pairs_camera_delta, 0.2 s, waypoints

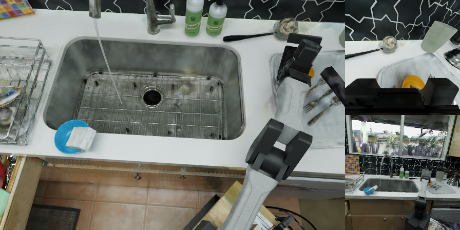R 448 -169 853, 47 -45 76, 88 28 -38, 43. Camera 996, 0 -41 -91

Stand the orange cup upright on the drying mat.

position x=+2 y=-4 z=-3 rotation rx=+0.8 ry=+0.4 rz=-0.2 grip=-1
